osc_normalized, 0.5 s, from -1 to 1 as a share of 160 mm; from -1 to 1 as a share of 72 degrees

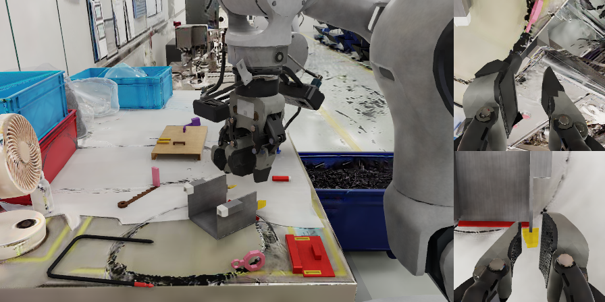R 438 94 82, 41 29 -86, 60 -80 2, 14. L 398 289 165, -1 0 -100, -61 79 1, 15. Camera 447 791 400, -2 -93 -38, -100 2 0

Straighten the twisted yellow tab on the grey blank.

[0.106, -0.294, 0.219, -0.001, 0.001, -0.001, 0.75, 0.043, -0.358, -0.157, -0.002, -0.004, 0.002, 0.75]
